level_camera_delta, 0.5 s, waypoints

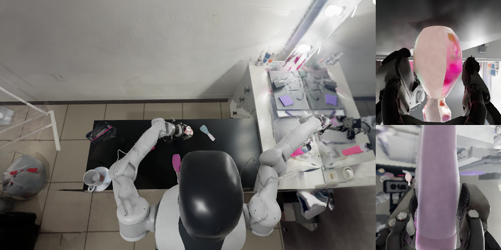R 818 1123 435, 67 70 26, -39 2 92, 55. L 6 1213 415, 71 70 14, -20 1 98, 63. Camera 1259, 0 93 36, 100 0 0

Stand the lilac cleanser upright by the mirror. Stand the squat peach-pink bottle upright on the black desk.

R500500498499500500515 L499499500500500500514
